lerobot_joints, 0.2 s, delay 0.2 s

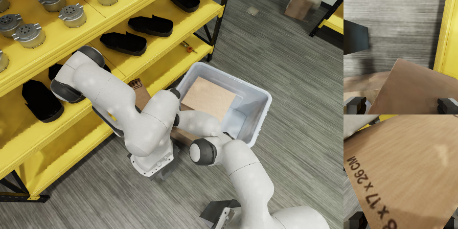R joints 61 100 28 -41 0 154 -22, 188 500 243, -25 43 -87, 87 50 -1, 76. L joints 104 67 -12 -140 6 203 -42, 67 562 227, 24 -3 -97, -2 100 -3, 76. Camera -146 26 1377, 31 29 -91, 68 -73 0
{"right_j1.pos": 61.2, "right_j2.pos": 99.8, "right_j3.pos": 27.8, "right_j4.pos": -40.9, "right_j5.pos": 0.1, "right_j6.pos": 154.2, "right_j7.pos": -21.8, "right_grip.pos": 97, "left_j1.pos": 104.2, "left_j2.pos": 67.0, "left_j3.pos": -11.6, "left_j4.pos": -140.2, "left_j5.pos": 5.8, "left_j6.pos": 203.0, "left_j7.pos": -42.3, "left_grip.pos": 97}

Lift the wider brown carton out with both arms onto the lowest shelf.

{"right_j1.pos": 61.2, "right_j2.pos": 100.1, "right_j3.pos": 28.4, "right_j4.pos": -41.6, "right_j5.pos": 0.6, "right_j6.pos": 154.7, "right_j7.pos": -22.4, "right_grip.pos": 97, "left_j1.pos": 104.4, "left_j2.pos": 66.3, "left_j3.pos": -11.9, "left_j4.pos": -141.7, "left_j5.pos": 6.3, "left_j6.pos": 203.8, "left_j7.pos": -42.1, "left_grip.pos": 96}
